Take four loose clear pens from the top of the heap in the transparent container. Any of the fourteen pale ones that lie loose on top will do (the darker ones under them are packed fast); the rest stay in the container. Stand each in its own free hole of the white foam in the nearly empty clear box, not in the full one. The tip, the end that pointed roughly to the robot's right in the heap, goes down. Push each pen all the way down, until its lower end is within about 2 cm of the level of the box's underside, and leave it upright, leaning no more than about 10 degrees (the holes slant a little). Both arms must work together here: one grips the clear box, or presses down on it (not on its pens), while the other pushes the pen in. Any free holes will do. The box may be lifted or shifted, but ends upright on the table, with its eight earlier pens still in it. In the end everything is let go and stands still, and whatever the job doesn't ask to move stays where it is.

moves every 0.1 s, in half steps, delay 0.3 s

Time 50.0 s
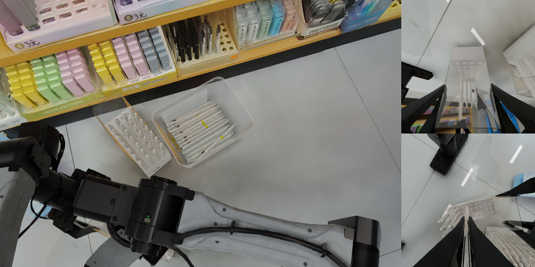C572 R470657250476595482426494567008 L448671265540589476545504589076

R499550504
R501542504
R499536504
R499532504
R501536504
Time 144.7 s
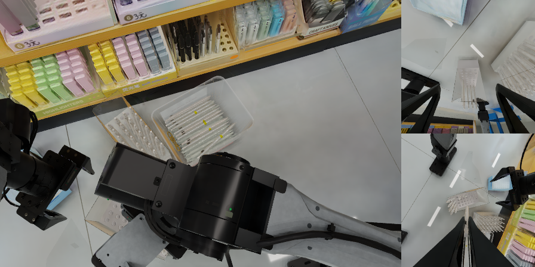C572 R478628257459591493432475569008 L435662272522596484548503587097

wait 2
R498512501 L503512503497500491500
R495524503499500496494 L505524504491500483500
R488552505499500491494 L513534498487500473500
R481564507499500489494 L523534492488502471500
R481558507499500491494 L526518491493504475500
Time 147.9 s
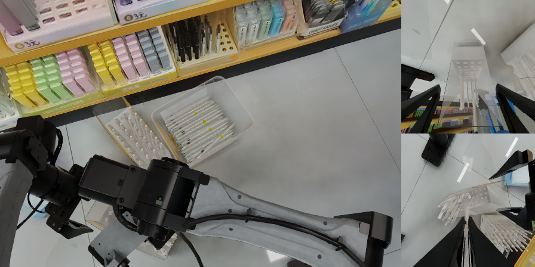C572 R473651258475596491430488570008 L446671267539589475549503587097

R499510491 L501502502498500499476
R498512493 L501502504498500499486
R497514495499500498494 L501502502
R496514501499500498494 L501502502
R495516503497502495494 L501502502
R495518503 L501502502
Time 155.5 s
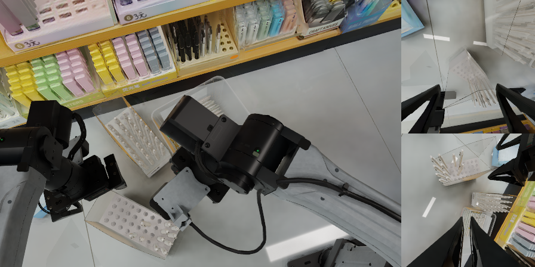C572 R495645280462592509433466565015 L450662273515598488592490537098

R528450551546510527500 L508456530531556520500
R528450551546510527500 L513452533531556520500
R527446550548512527500 L515450540531556520500
R527446548550514528500 L516452543530554520500
R528444546550514528500 L519458548527554521500
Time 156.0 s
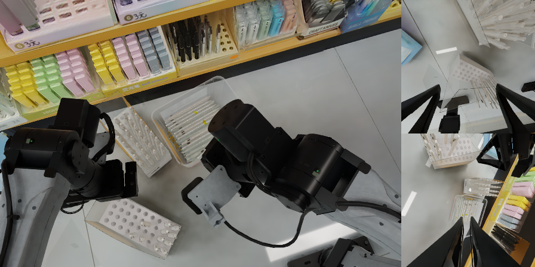C572 R504642287453583531439445557015 L456661275505600493600496505098

R528442546550516528500 L522464553525554522500
R528440546550518528500 L528468559525556522500
R528440544550520528500 L531468562525554522500
R529438540550520528500 L538468566527554523500
R532436539549522530500 L545468572527554523500
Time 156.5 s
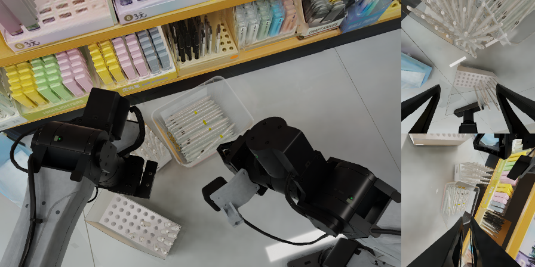C572 R511642292449569552448427545015 L464657282496600505596506472098

R533434537548522529500 L550472576525552522500
R533434535545522531500 L554474577525550522500
R526432531538520526500 L538474562521538519500
R525434527535518528500 L539478558521534519500
R527434523535518528500 L542480561520532517500
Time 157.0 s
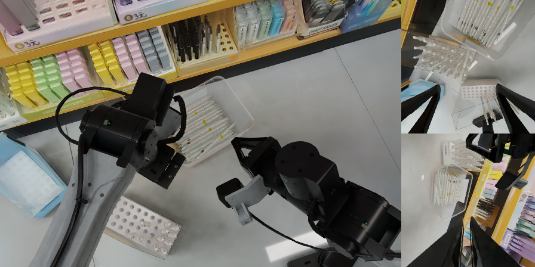C572 R519642295450549571459414531015 L478657294489598518579520443098

R530440520535518528500 L551482566522534517500
R530440518535520528500 L557492566520532517500
R532436518535520528500 L558498562518530516500
R533436516534520527500 L557498559519528514500
R527434515530516526500 L538492545517522512500
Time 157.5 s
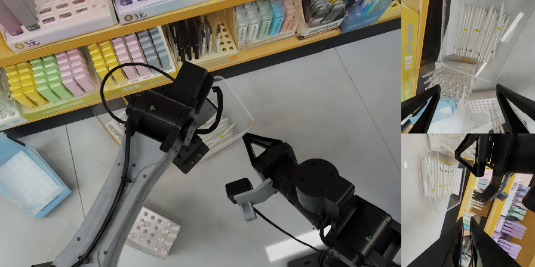C572 R524642297452537580466408522015 L488660303486595527566529431098

R524436511526514525500 L529492534515518511500
R522440511524514524500 L524486532516514509500
R522444509522514523500 L526484537517514507500
R523444507520512523500 L525488533515512507500
R519442506521512521500 L518486529513510506500
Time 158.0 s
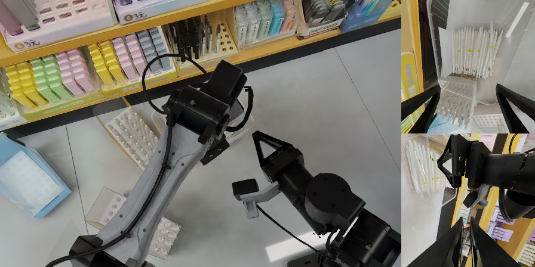C572 R528641297456525586473405514015 L498665309485593532555535424098

R517442507519510520500 L512484522513508506500
R515446507517510520500 L509480519513508506500
R515448507515508519500 L507478517511508505500
R515448505515508519500 L511480520511508504500
R516448503515508519500 L512484522511506504500
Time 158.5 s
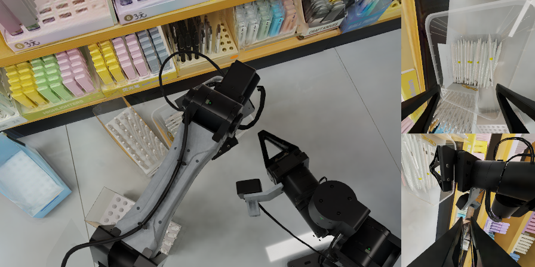C572 R530641298458519589477403510015 L503668312485592535550538422098

R513448504516508517500 L505482516511506505500
R511448504514508517500 L502476513511504505500
R509448505514506517500 L497472510509504505500
R509450505512506516500 L496472511510502503500
R509450505512506516500 L495472511510502503500
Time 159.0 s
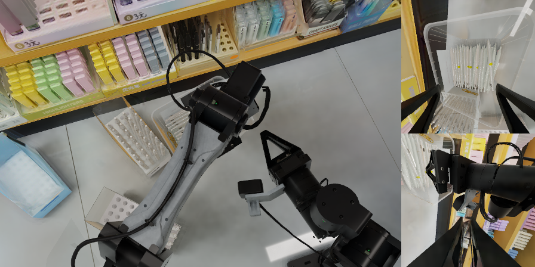C572 R531641298459517590478403508015 L506670314485592537548539421098

R508456502510504514500 L493474508507502504500
R506466502507502511500 L494476506508502502500
R502476501504502507500 L496480505
R501484502 L496492499
R499488502 L499486502
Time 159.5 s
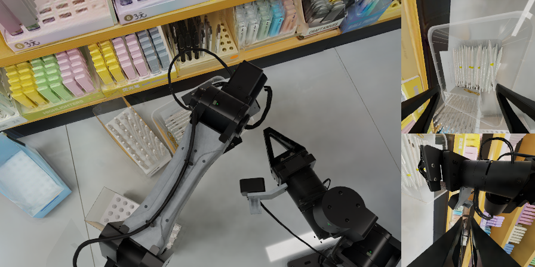C572 R532636298460511591483402504015 L506667315485590540547542422098

R500490500 L500486500
R498496499 L500486500
L500486500
L501482502
L503484503
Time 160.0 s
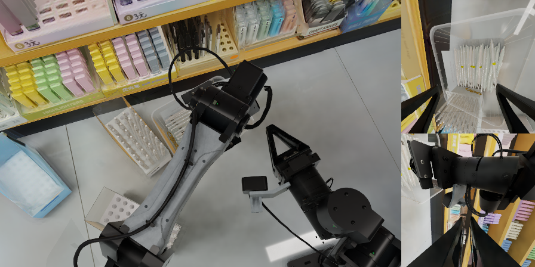C572 R533634298461508592486401503015 L505669315483590539545542422098

L501492502
hold
hold
hold
R500502500500500500540 L503506497493500496460
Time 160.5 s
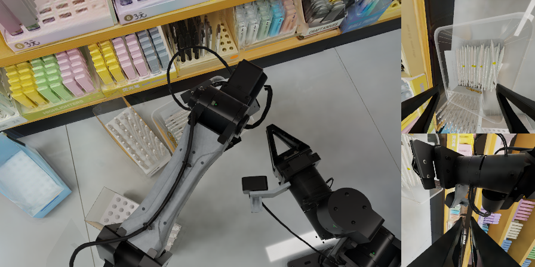C572 R533634298461508592486401503015 L505667315484590541546543422098

R500502500500500500540 L503512490488500492460
R500502500500500500533 L506534481476500489460
R500502500500500500512 L504576466460502488460
R500502500500500500506 L500600466455502488462
L495610469455502490481
L496606472461500492500
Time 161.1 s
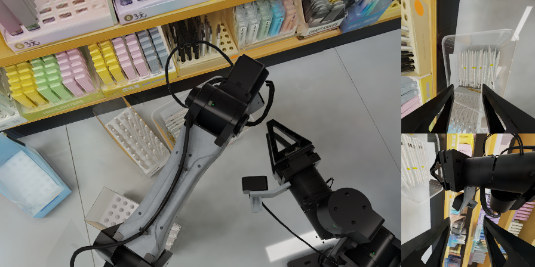C572 R533634298461508592486401503065 L508663314492591540548539421031

L501588477470502495500
L503582484476502497500
L504568493484502497500
L502560499489500496500
L498560499488500498500
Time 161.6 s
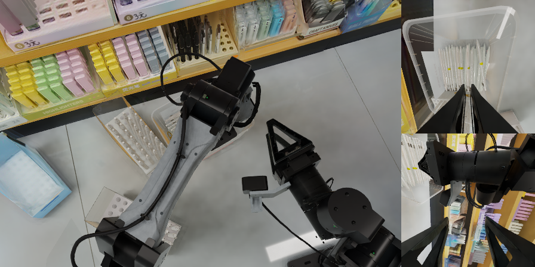C572 R533634298461508592486401503065 L507674310496597524549523416012

L496552499490500499500
L498544501492500498500
L494550498490500499500
L495544496492500500500
L494536498492500500500
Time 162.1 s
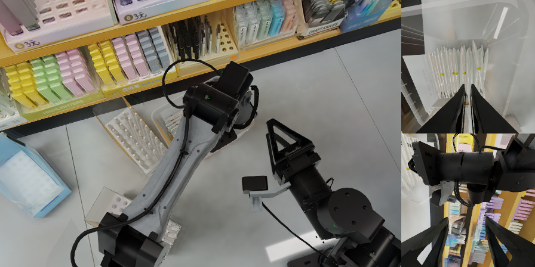C572 R533633298461508592486401503065 L508679311497597522549521415012

L495530496492500500500
L495522496494500500500
L495522496494498500500
L495522496494498500500
L494522494492498500500
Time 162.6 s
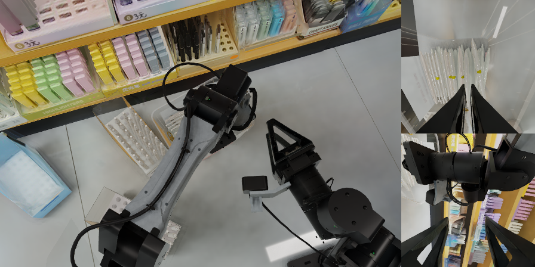C572 R533633298461508592486401502065 L508682311498598521549520415012

L494522494492498500500
L495522494494500500500
L496520493493500502500
L500518494
L501512496
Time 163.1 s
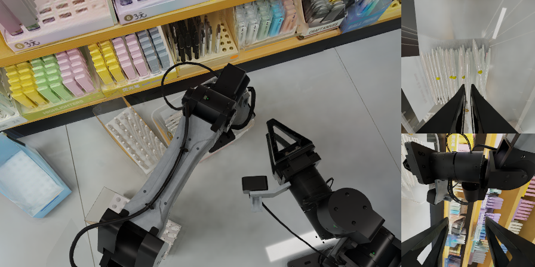C572 R533634298461508592486401503065 L507683311499598521550519415012

L501508498
hold
hold
L500494500
L500496500
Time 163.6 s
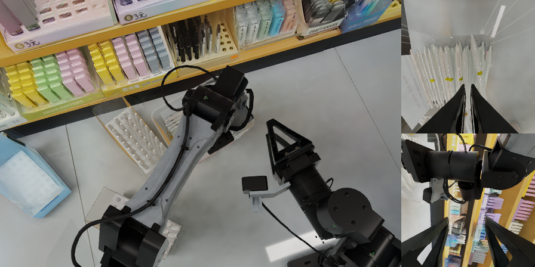C572 R533634298461508592486401503065 L507686310498598518550517415012

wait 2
L501504502
L501510502
L501516504
L500522506
L500528506
L499526504
L499522504
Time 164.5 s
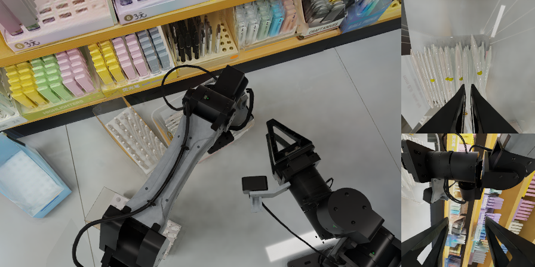C572 R533634298461508592486401503065 L507686311498598518549517415012

L499518504
L497516503
L497516503
L498516501
L498516501
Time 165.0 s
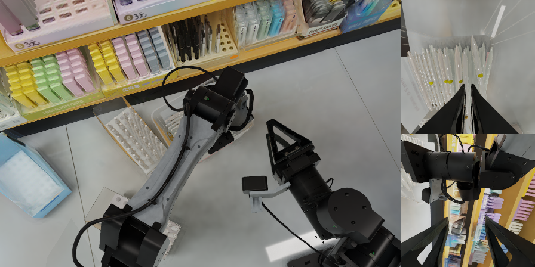C572 R533634298461508592486401503065 L507686311498598518549517415012

L498512499
L498506499
L498506499
L498506499
L498506499
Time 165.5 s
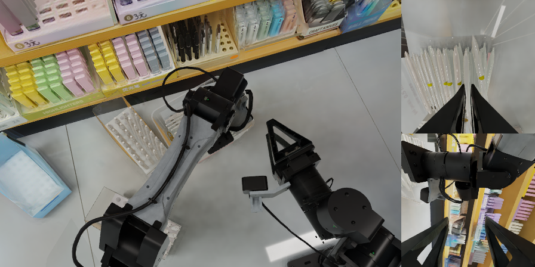C572 R533634298461508592486401503065 L507688311498598518549517415012

L498506499
L498506499
L498506499
L498506499
L498506499
L498506499
L498506499500500500488
L498504499500500500488
L498504501499500502494
L498504501499500502494
L498504501499500502494
L498504501
L498504501
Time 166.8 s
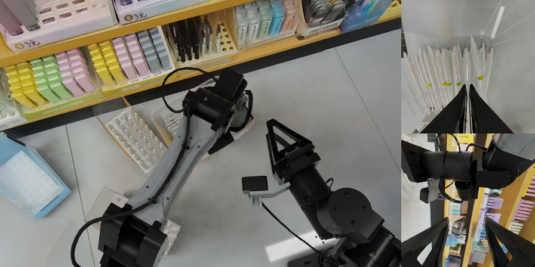C572 R533634298461508592486401503065 L508688311499598518549516415008

L498504501
L498504501
L498504501
L498504501
L498504501
L498504501
L498504501
L498504501
L498504501
L498504499
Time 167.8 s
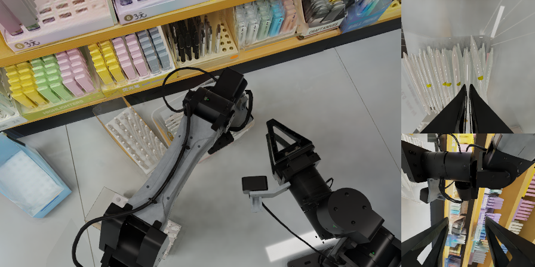C572 R533634298461508592486401503065 L508688311499598518549516414008

L498504499
L498484499
L501466496
L499430489502498499494
L498394480505500497494
L502362473510492488494
L508342475515484477494
L511356472512472468494
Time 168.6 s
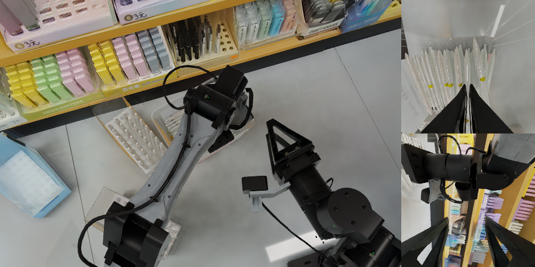C572 R533634298461508592486401503065 L507686311497599517549516414007

L516356476510464459494
L522364484508458454494
L528376490506456452494
L531386488503456451494
L533380487503456449494
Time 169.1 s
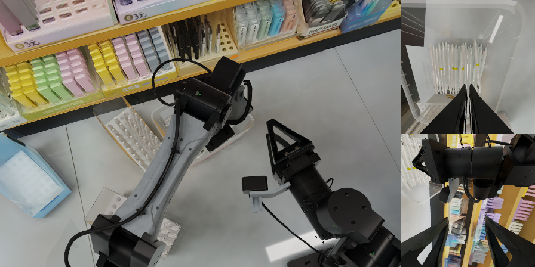C572 R533634298461508592486401503065 L507672310505598519562512423007

L533368487504456447494
L533364489504456445494
L533364489502456444494
L531368487498458445494
L531366487496460444494
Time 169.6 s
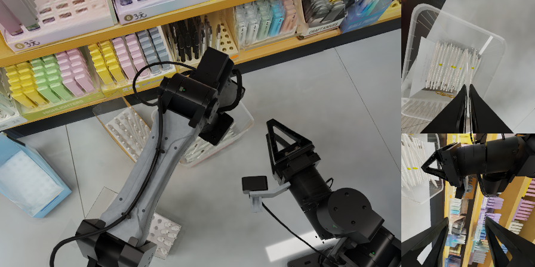C572 R533634298461508592486401503065 L509666311520596518582493443007

L532366485496460446494
L531358482494462446494
L530352478494464444494
L528350477492464443494
L527346475492466443494
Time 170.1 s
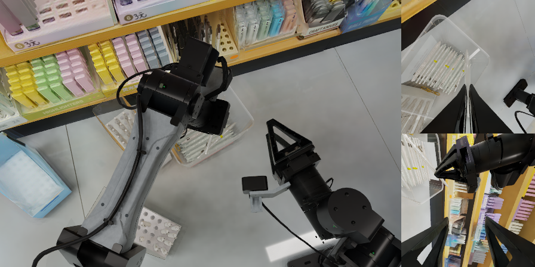C572 R533634298461508592486401503065 L510658312537591516590469468007

L538352478490468445494
L549362477487470446494
L567382479488474450494
L577392482493480454494
L576400484496484459494
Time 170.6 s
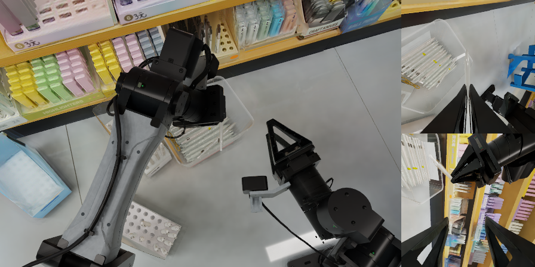C572 R533634298461508592486401503065 L512648312554582516584446495007

L563406479501492469494
L557408478502496471494
L550416480504496474494
L550420482503496476494
L548424481505498478494
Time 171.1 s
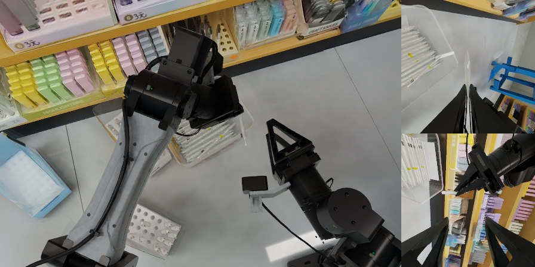C572 R533634298461508592486401503065 L520645313564575516575435512007

L546430479504500480494
L543432482504502480494
L543434484504502480494
L543436484504502480494
L536434480508502481494
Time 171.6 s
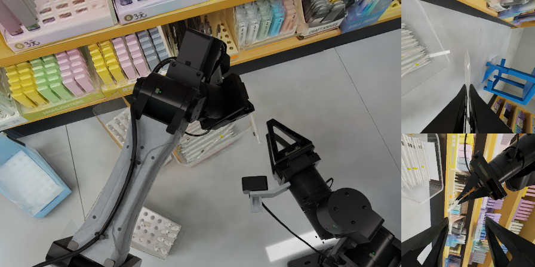C572 R533634298461508592486401503065 L525643313567572516570431517007

L531430480509504484494
L525432478509504484494
L522424477510504486494
L522426477510506486494
L522426475510506486494
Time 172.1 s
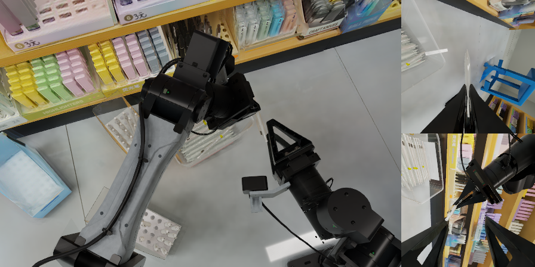C572 R533634298461508592486401503065 L527645314569571516568430520007

L517428478512506487494
L512436483511504491494
L501446490511502493494
L497464495507500496494
L496490499
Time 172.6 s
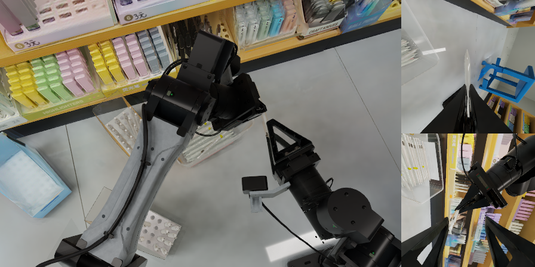C572 R533634298461508592486401503065 L530640312572568515566427518007

L499506504
L499514504
L499514504
L499514504
L499514504
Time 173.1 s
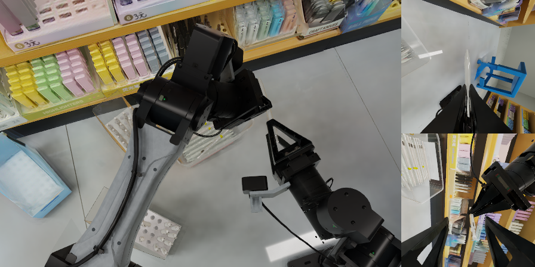C572 R533634298461508592486401503065 L530634311574565518564424514007

L499514504
L499514504
L499514502
L499514502
R501490498500500500460 L499514502
R501482496500500500460 L499514502
R501482496500500500460 L499512502
R501484498498500499475 L499510502
R501490498499500498485 L499506504
R501496498499500498494 L501504502
R501496498499500498494
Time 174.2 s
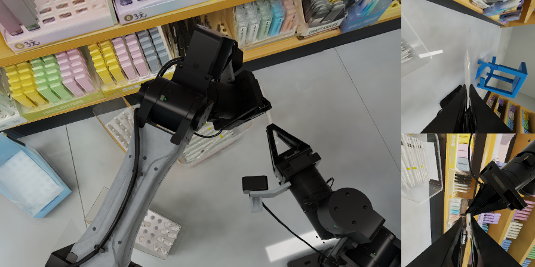C572 R533633298461508592486401503008 L530635311573566517564425515007

R501496498499500498494
R501494498
R499494498
R498494499
R498494499
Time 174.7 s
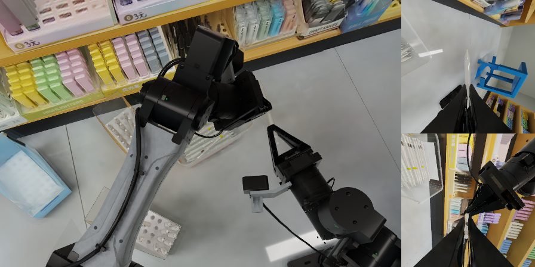C572 R533633298461509592486401504008 L531635310574565516564424516007

R498494499
R498494499
R498496499 L498502501
R498496499 L498502501
R498496499 L496502501502500501540
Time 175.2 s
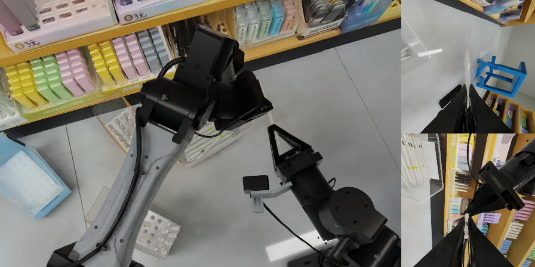C572 R533632298462510592485401504008 L531635310574565516563424516007

R498496499 L496500501502500501540
L482488499500500500540
L471468493497502497540
R481494492496494501494 L442464493494496498540
R465486485489490501494 L419464492489492501528
R461484484489490501494 L421478484485492502511
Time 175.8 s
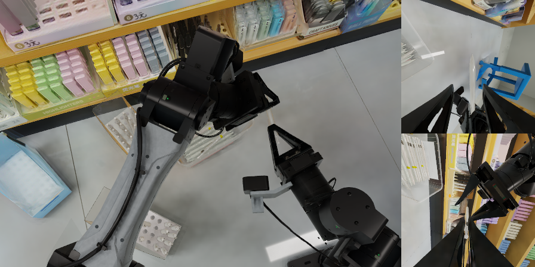C572 R533632298461509592485401503008 L528635312572567519566426514079

R451488481482490497494 L424476475484490504500
R446500477475490492494 L430470470486488504500
R435498472470488489494 L425470466486486506500
R460506481476494490494 L443466468491490503500
R464512481474494488494 L437472468489488503500
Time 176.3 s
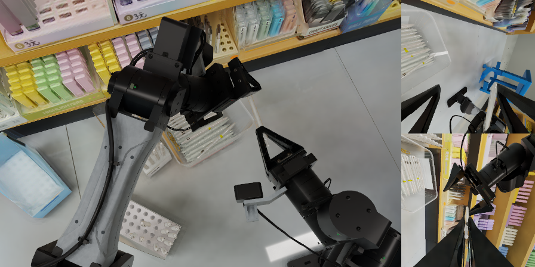C572 R523624293451511586486401504008 L515638314566572519568431523098

R460522475472492483494 L433480465486488504500
R445508467472488483494 L425486465484484505500
R438502462470486482494 L415486464483482507500
R441512461467486477494 L410488458483480507500
R450522464468488475494 L423486458486482506500
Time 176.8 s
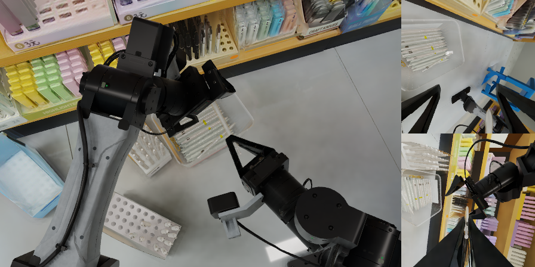C572 R509619288442524577480403515008 L502639313559578520571438534098

R453530461466486475494 L422488453483482507500
R457536457465486472494 L425488452483482507500
R460538461466486473494 L431490452484484505500
R462540459465486472494 L427496446479482506500
R465544458463486472494 L425496444479480506500
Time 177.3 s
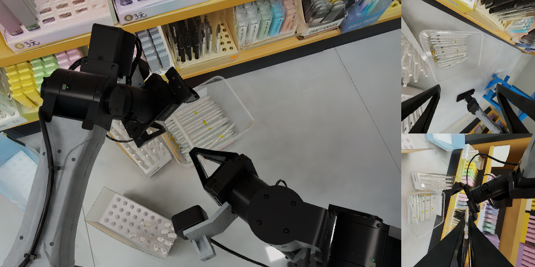C572 R495615281436540566470408526008 L485643310550585519571448548098

R471542460465488472494 L433496444481482507500
R474546456463488472494 L431498439479480506500
R478550456461488469494 L432498435479480508500
R481550461463490472494 L438498437479482506500
R485552460461490469494 L436500435477480506500
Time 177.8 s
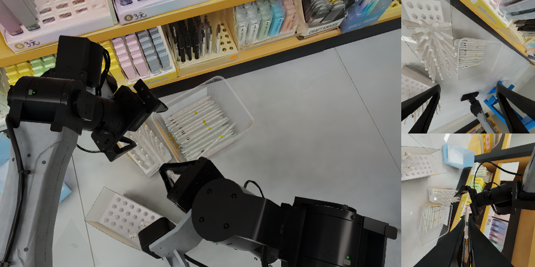C572 R485615275435556551458417537008 L470648304541590514568460561098

R488554457459490469494 L438504431477480506500
R491550460461492469494 L444502431477482506500
R496554459459492469494 L443504426475480505500
R498556458457494468494 L444504424475480505500
R501554463459496469494 L449504426475480505500
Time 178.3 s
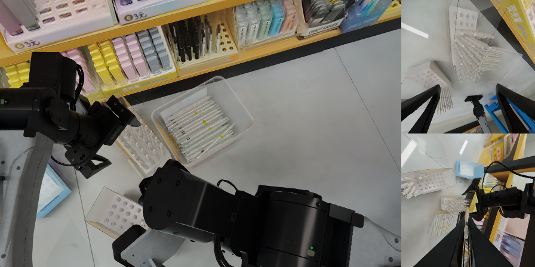C572 R477617270438571535447430548008 L456654296532594506563474573098

R505554464457496468494 L451504422475480505500
R510552467457498468494 L454504423475480505500
R512550468459498469494 L459502423475480505500
R518546476466502473494 L475494438480484502500
R521544479470502474494 L482490442483486501500
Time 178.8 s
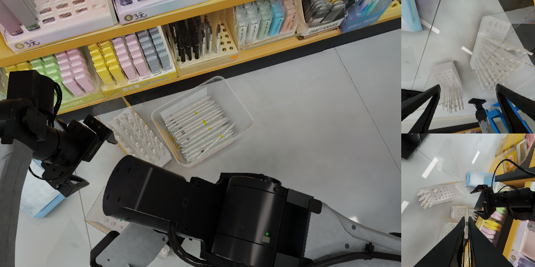C572 R472621264444581516438446556008 L444660287526597497557487581098

R522542482472502475494 L488490444484486499500
R517538484473502477494 L488490442484484497500
R517540486475504478494 L489488446486484498500
R519538487477504478494 L494484450486486498500
R518536489479504479494 L497482455488488498500
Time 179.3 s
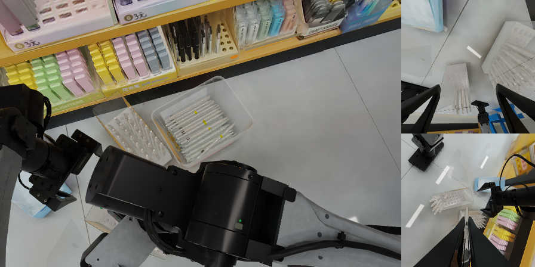C572 R472623261449586505434457562008 L438663281522597490554496584098

R516534490479504479494 L497482455489488496500
R515534492479504479494 L498484453487486496500
R515536492479504479494 L498484453487486496500
R519536493483504480494 L503482457489488496500
R521534494485504481494 L508480461490488497500
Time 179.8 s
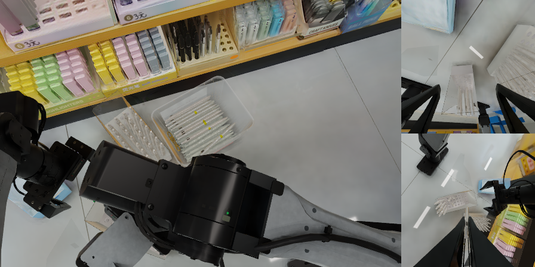C572 R471624259451587499433463564008 L435665278521597487551500586098

R521532494486504483494 L509476465491490495500
R518530495488504484494 L510476467493490496500
R516528496490502484494 L510476467494490494500
R511524497493502488494 L509476469494490494500
R507516498496500493494 L511478472494490494500
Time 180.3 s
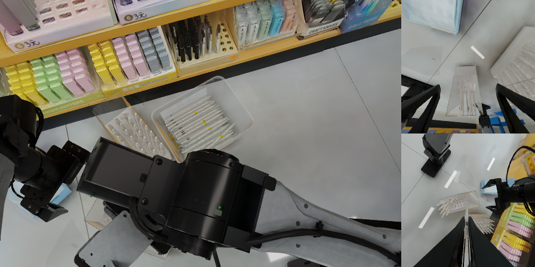C572 R472625259454589495432468566008 L434666276520597486551502586098

R504506499 L508486480493492496500
L508496488495496496500
L506502495
R500494500 L504502501
R500492500
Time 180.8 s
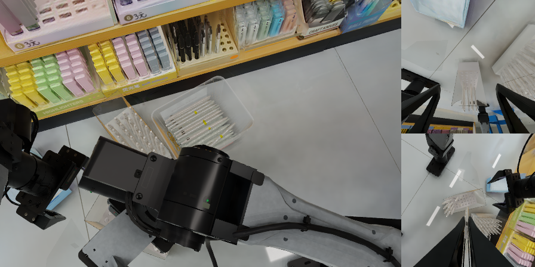C572 R473629259460591492431475568008 L434662272521596484547504588098

R500492500
R500492500
R500492500
R500494500
R500494500
R500494500
R502492501
R502494501
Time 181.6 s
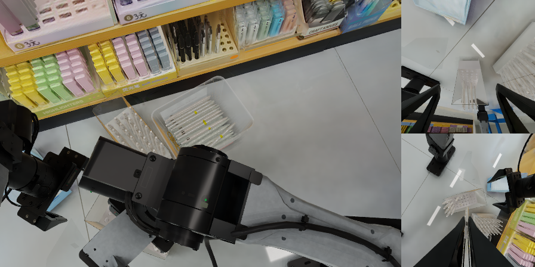C572 R473630259460591492431475568008 L435663272522596483547505588098

R500496500
R500498500
hold
hold
R498510501501500498494 L501510504497502491500
